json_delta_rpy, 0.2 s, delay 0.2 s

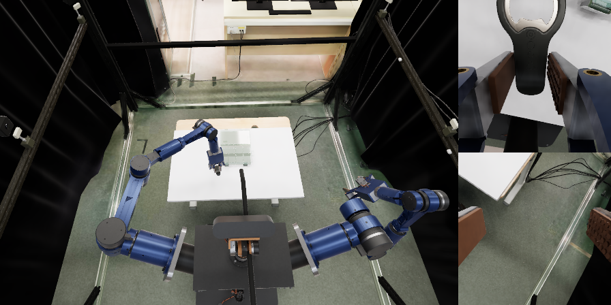R 244 -512 366, 52 4 -86, 51 -82 27, 75. L 470 91 88, -10 -3 -99, 27 -96 0, 28. Camera -144 39 1370, 49 -1 -87, -3 -100 0

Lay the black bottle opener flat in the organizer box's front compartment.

{"left": {"position": {"x": 7.5, "y": -6.4, "z": -1.1}, "rotation": {"roll": -0.3, "pitch": -1.5, "yaw": 6.1}, "grip": 0.29}}
